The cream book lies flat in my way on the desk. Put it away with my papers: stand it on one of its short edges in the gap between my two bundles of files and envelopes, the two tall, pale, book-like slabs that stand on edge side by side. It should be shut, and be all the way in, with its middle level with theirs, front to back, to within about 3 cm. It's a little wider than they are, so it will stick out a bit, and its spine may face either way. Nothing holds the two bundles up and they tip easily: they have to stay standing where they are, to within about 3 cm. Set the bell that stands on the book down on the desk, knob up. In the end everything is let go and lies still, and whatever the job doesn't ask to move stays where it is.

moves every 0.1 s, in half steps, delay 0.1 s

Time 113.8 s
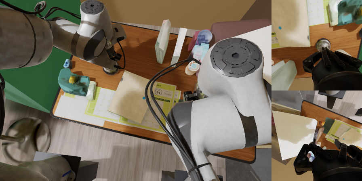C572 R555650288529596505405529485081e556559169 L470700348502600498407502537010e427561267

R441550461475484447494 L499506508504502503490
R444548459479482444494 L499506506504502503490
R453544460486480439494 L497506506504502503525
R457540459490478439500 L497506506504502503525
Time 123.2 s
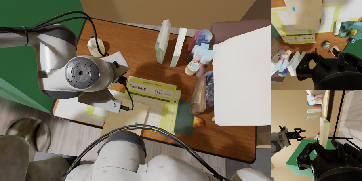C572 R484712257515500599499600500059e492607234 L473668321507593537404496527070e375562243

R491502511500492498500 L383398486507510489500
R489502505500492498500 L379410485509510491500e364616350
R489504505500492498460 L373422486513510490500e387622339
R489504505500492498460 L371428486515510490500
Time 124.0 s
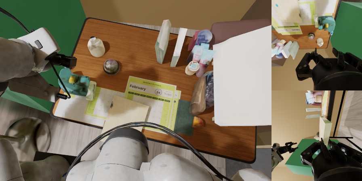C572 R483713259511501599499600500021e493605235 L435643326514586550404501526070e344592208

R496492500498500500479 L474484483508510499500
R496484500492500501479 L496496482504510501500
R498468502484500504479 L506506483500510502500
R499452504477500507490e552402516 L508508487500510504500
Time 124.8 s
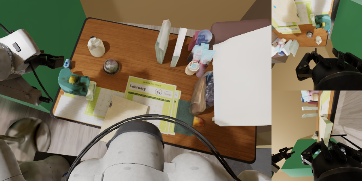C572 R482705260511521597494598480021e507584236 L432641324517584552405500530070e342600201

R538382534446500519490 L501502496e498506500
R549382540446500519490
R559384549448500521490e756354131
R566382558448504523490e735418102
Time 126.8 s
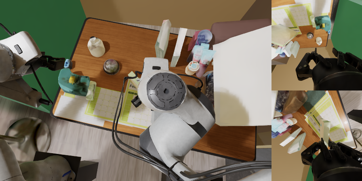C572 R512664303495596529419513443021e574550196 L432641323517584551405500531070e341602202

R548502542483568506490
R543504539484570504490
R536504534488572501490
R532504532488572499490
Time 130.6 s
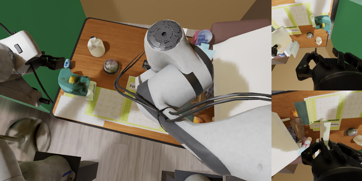C572 R526665318513598518406506533021e563549209 L432641323517584551405500531070e341602202

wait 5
R501502510496500500490
R506502517494500503490
R509502525490502503490
R512502533488502503490
R511502539486504504490
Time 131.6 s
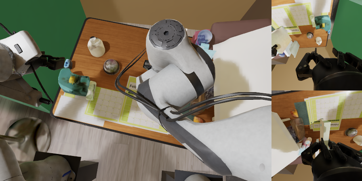C572 R527664319511598516406506533021e563549210 L432641323517584551405500531070e341602202

R510504545486504504490
R510508549486504502490
R512510551488502501490
R513510557490502501490
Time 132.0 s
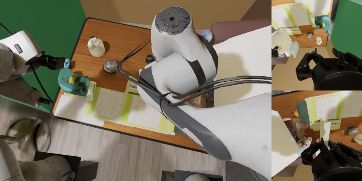C572 R528663322510599512406506534021e563549214 L432641323517584551405500531070e341602202

R515510559492502501490
R516510561492502501490
R516510563492502501490
R518510562494502501490
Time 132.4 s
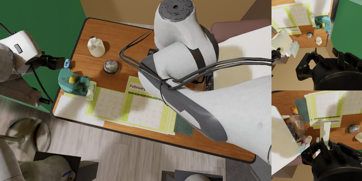C572 R530663329510599511406506534021e561550219 L432641323517584551405500531070e341602202

R518510562
R518512562
R518512562494500501490
R518512562494500501490
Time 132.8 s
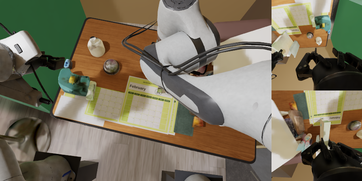C572 R532663334510599511406506534021e560550223 L432641323517584551405500531070e341602202

R518512562494500499490
R518512562494502499490
R518514562494502499490
R518514564
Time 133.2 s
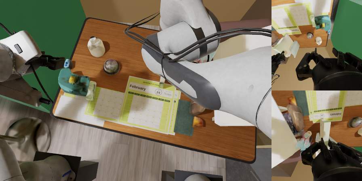C572 R534663340510599510406506534021e559552228 L432641323517584551405500531070e341602202

R518514564
R520516564
R520516564
R520516564
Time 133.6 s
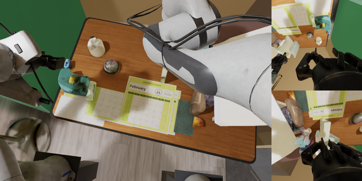C572 R536663347510599510406506534021e558553233 L432641323517584551405500531070e341602202

R520516564
R520518560494500503490
R519520556
R518524548497500504490
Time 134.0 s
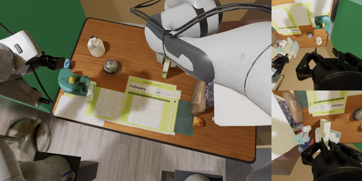C572 R538663353510599510406506534021e558555237 L432641323517584551405500531070e341602202

R519526540497502506490
R516526534497502506490
R516526532499502508490
R512524531
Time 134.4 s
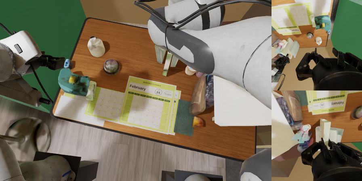C572 R540664355507599509406504534021e558556240 L432641323517584551405500531070e341602202

R509522527
R507520525
R505518526
R505518526
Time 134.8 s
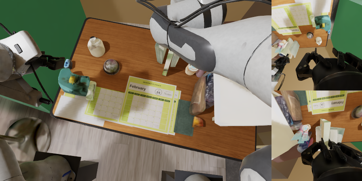C572 R540665356506599509406503534021e558556241 L432641323517584551405500531070e341602202

R505518526
R507518521
R506514517
R503508510
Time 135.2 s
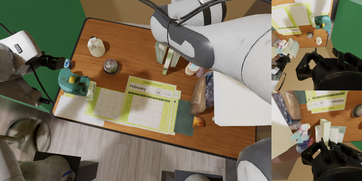C572 R541667358505599510406502535021e558557242 L432641323517584551405500531070e341602202

R500504504
hold
R500502496
R499502494
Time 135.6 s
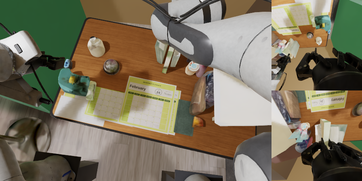C572 R541667359505599510406502535021e558558243 L432641323517584551405500531070e341602202

R499502494
R499502494
R499502494
R499502494
R499502494
R499502494
R499502494500500498515
R499502494500500498515
R499502494500500498515
R499502494500500498507
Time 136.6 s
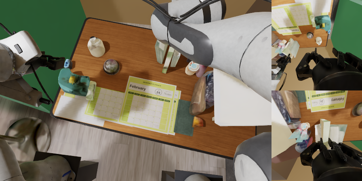C572 R541667359505599510406502535036e558558243 L432641323517584551405500531070e341602202

R499502494
R501502496
R501502496
R504500498
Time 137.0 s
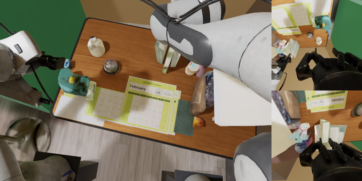C572 R541667359505599509406502534036e557558243 L432641323517584551405500531070e341602202

hold
hold
hold
R500482498
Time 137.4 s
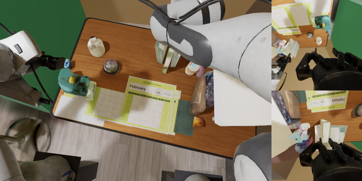C572 R541667359506599509406502534036e558557243 L432641323517584551405500531070e341602202

R500466496
R497446492
R496432486
R493418475498500500513
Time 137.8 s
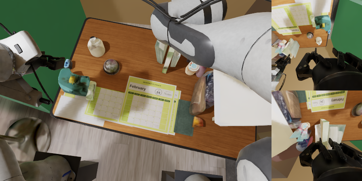C572 R541661358506599511406502534038e558556240 L432641323517584551405500531070e341602202

R490408467498500500513
R488414467498500500516
R488424469498500500506
R491450479496500500506
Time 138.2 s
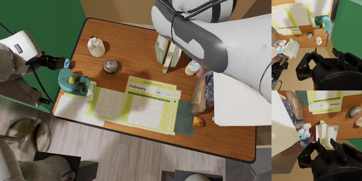C572 R540650355505599511406501534055e559554234 L432641323517584551405500531070e341602202

R494474487
R495492495
R496500499
R496500500
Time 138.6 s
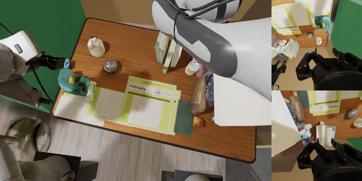C572 R540647353505599511406502534055e560552231 L432641323517584551405500531070e341602202

R496500500
R494500503
R495498505
R497498506
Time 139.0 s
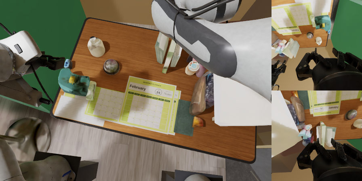C572 R539647352506599510406502534055e560553232 L432641323517584551405500531070e341602202

R499500508
R499502506
R500504504
R500504502
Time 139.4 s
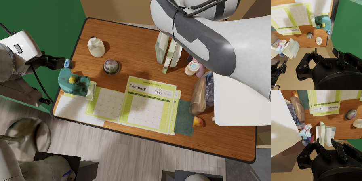C572 R539647353506599509406502534055e560553232 L432641323517584551405500531070e341602202

hold
hold
hold
hold
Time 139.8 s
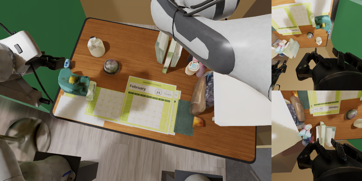C572 R539647353506599509406502534055e560553233 L432641323517584551405500531070e341602202

hold
hold
hold
hold
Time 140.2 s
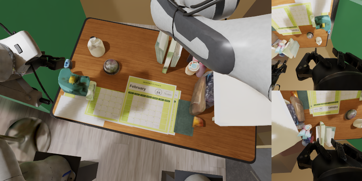C572 R539647353505599509406502534055e560553233 L432641323517584551405500531070e341602202

hold
hold
hold
hold
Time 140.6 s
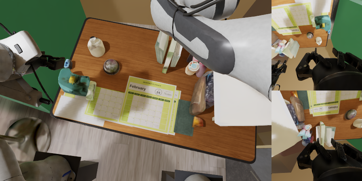C572 R539647353505599509406502534055e560553233 L432641323517584551405500531070e341602202

hold
hold
hold
hold
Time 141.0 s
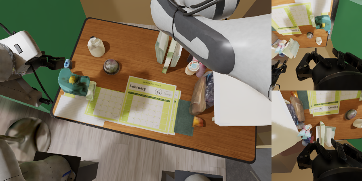C572 R539647353505599509406502534055e560553233 L432641323517584551405500531070e341602202

done
